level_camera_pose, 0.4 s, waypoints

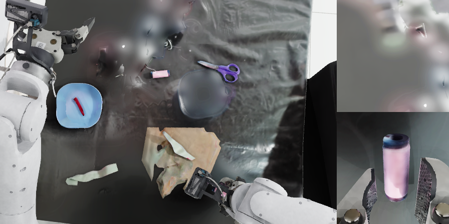R 147 1112 -5, -18 98 10, 46 -1 89, 32. L -215 796 364, 25 24 94, 97 2 -26, 121. Camera 1129, 0 98 19, 100 0 0
R537778249482598510546499589032 L446699341525524594597502474121

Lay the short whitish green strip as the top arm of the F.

R535765250481598510547500588033
